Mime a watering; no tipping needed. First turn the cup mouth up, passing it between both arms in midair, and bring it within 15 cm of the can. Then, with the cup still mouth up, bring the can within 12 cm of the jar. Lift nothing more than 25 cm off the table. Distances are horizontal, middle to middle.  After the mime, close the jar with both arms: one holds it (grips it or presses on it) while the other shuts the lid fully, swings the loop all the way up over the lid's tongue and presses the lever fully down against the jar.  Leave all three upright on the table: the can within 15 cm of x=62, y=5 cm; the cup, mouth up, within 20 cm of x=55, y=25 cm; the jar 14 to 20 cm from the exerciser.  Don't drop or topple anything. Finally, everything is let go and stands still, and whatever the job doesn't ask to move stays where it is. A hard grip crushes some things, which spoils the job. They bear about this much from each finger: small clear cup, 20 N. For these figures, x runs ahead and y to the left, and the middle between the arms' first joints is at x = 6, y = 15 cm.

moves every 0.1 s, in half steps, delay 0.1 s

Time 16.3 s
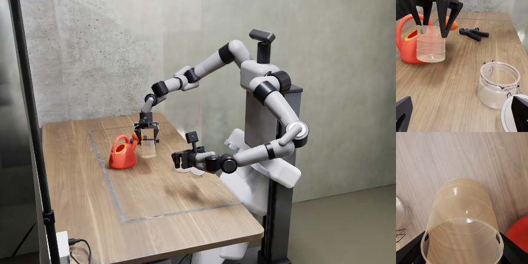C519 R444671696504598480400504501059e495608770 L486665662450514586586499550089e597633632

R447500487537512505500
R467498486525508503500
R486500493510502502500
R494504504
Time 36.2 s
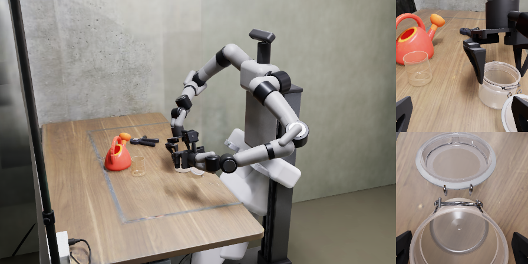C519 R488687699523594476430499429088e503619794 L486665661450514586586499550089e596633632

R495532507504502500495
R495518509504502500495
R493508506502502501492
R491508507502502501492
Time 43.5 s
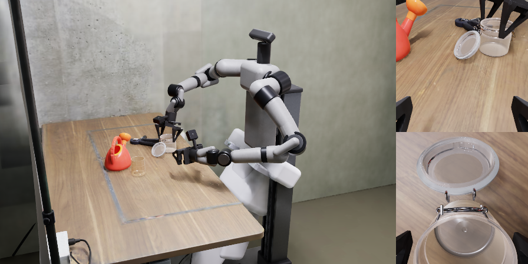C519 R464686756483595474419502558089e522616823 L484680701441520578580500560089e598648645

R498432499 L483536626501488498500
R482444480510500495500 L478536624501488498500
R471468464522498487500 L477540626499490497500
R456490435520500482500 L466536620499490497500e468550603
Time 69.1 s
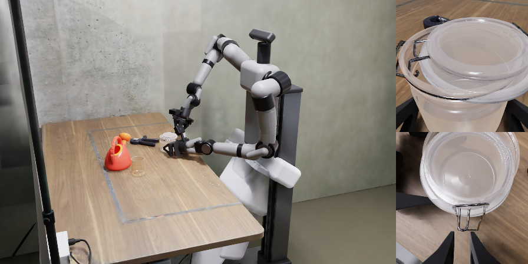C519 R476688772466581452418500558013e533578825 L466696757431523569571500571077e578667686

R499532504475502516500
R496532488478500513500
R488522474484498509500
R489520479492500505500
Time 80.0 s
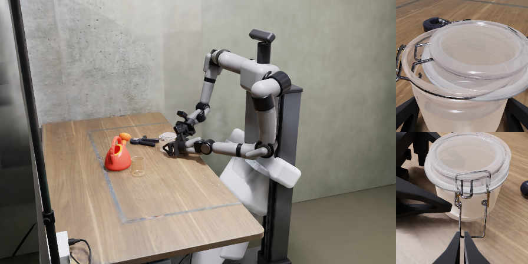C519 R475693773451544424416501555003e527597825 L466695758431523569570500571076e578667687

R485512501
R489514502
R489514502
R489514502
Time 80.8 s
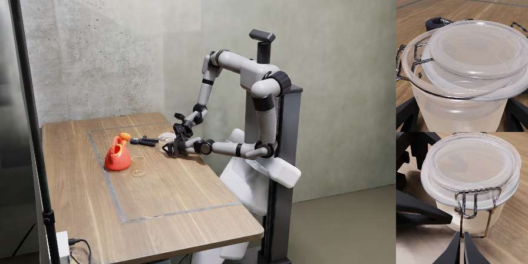C519 R473695769452544424416502553003e526599825 L465695757430523568570500572076e577667687

R493510512 L502500505
R493510512 L503500503
R493510514 L503500503
R493510512 L503500503
R493510512 L503500503
R495510513
R495510513
R495510513
R493510512
R493510512
R499508508504504500509
R504506501504504500509
R504504495503502499506
R501502492
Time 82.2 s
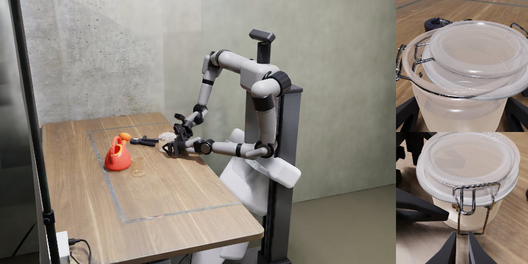C519 R472696770451545426417500555011e526599824 L465695757431523568570500571076e577667687

R501502492
R501502492
R501502492
R501502492
R501502492
R501502492
R501502492
R501502492
R501502492
R501502492
R501502492
R501502492
R501502492
R506500500
R510498508
R520492522501500498507
R524484532503500499507
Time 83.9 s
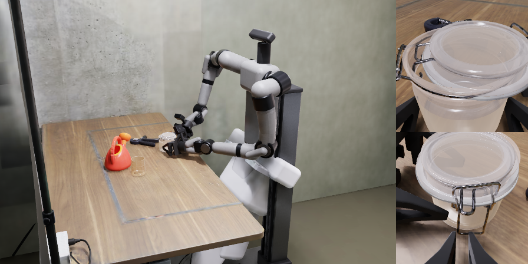C519 R473695771451546426417500555012e527598825 L466695758431523569571500571076e577667687

R524470534508500495525 L495500492500498500514
R521460531514498490522 L490500486499496502514
R511452528517498489534 L495500485499496502511
R506452530517500489523 L499500487
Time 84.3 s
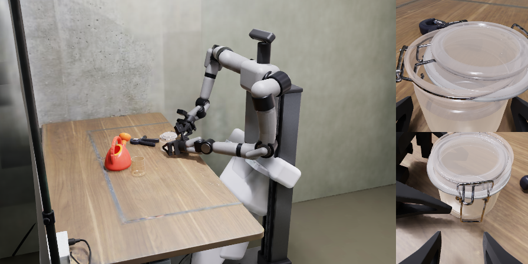C519 R476689777454554430416500555047e531587826 L466695759431522569571500570089e578667686

R511454528517500489534 L511500481
R511452528517502489523 L521496472
R509462522514502492522 L534490459
R506474517508500495511 L545490453
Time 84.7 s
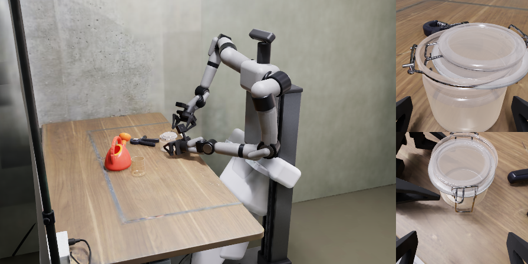C519 R478680782458565436416499555084e537575826 L470693754431521569571501570089e582667683

R509490510504500495506 L548478450
R507496505 L548468450
R506498500 L534470461
R506500500 L524484470
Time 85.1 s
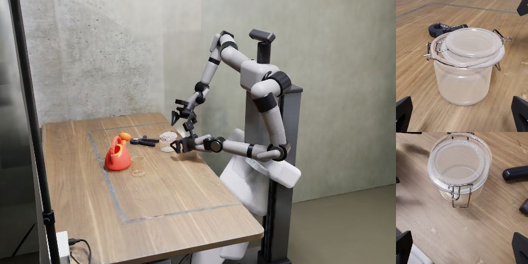C519 R478679783459566438416499555089e539572825 L478686747431521569571500570089e590666675

R506500500 L513498483
R506500500 L503504491
R506500500 L498504493
L498502495
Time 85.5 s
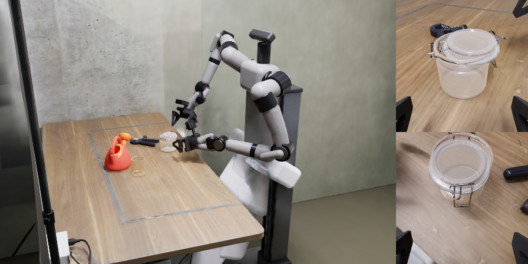C519 R479679783459566437416500555089e539572825 L480685745431522569571500570089e593665673

L498504495
L498504495
L500502496
hold
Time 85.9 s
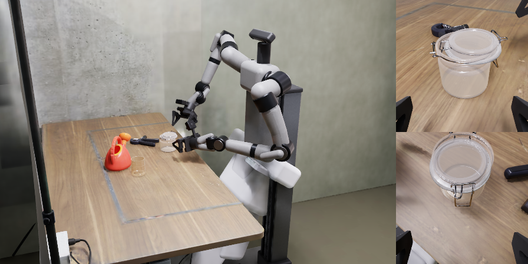C519 R479679783459567437416500555089e539572825 L480685744431522569571500571089e593665673

hold
hold
hold
hold
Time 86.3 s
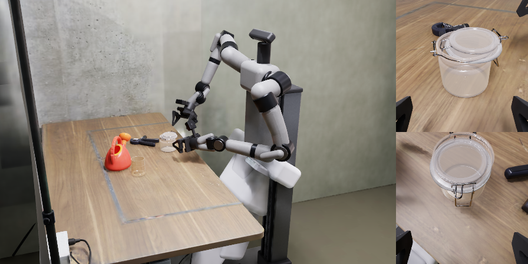C519 R479679783459567437416500555089e539572825 L480685744431522569570500571089e593665673

hold
hold
hold
hold
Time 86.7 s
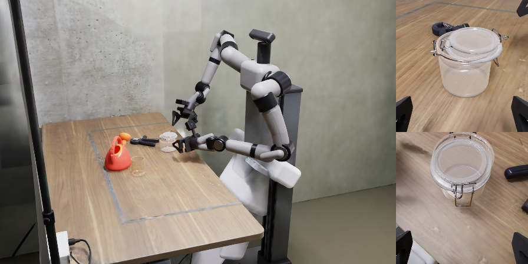C519 R479679783459567437416500555089e539572825 L480685744431522569570500571089e593665673

hold
hold
hold
hold
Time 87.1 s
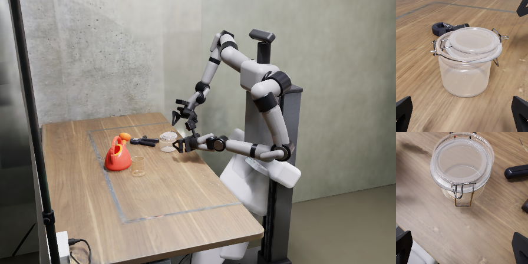C519 R479679783459567437416500555089e539572825 L480685744431522569570500571089e593665673

done
